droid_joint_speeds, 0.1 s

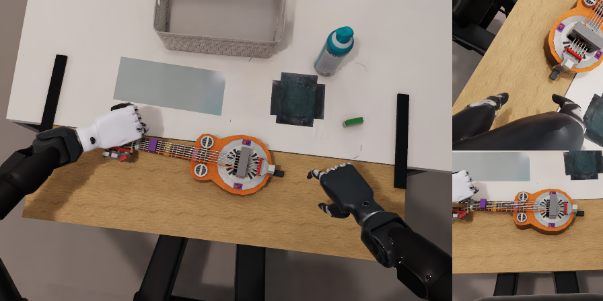R joints -105 -69 134 -17 24 6 -18, 413 -221 151, -10 34 -93, 86 51 9, 58, tips -17 84 170, -16 161 178, -33 104 137, -39 104 115, -53 104 115. L joints -61 54 -71 18 62 -24 22, 522 228 88, 25 0 -97, 18 -98 5, 21, tips 42 110 147, 41 159 145, 50 116 106, 63 116 91, 86 113 82. Camera 297 -33 1038, 20 3 -98, 14 -99 0

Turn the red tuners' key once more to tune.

[0.00, 0.00, 0.00, 0.00, 0.00, 0.00, 0.00, 0.09, 0.000, 0.000, 0.000, 0.000, 0.000, 0.000, 0.000, 0.000, 0.000, 0.000, 0.000, 0.000, 0.000, 0.000, 0.000, -0.29, 0.08, -0.49, -0.03, -0.18, 0.20, 0.11, 0.56, 0.000, 0.000, 0.000, 0.000, 0.000, 0.000, 0.000, 0.000, 0.000, 0.000, 0.000, 0.000, 0.000, 0.000, 0.000]
